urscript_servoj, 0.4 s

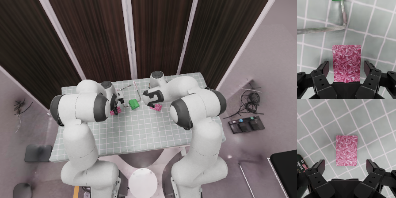R joints 7 22 10 -127 -7 149 90, 524 -78 70, 0 0 -100, -93 36 0, 81. L joints -3 23 1 -138 -1 160 24, 493 230 18, 0 0 -100, -94 -34 0, 68. Camera -119 -16 1193, 51 -1 -86, -2 -100 0
servoj([0.1309, 0.3821, 0.1779, -2.2182, -0.1295, 2.5918, 1.5636]) # right
rq_move(13) # right
servoj([-0.0519, 0.3941, 0.0116, -2.4000, -0.0236, 2.7916, 0.4172]) # left
rq_move(51) # left

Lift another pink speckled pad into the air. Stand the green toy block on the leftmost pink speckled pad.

servoj([0.1518, 0.4892, 0.1499, -2.2024, -0.1619, 2.6816, 1.6056]) # right
rq_move(57) # right
servoj([-0.0272, 0.2261, -0.0106, -2.4246, 0.0051, 2.6473, 0.6086]) # left
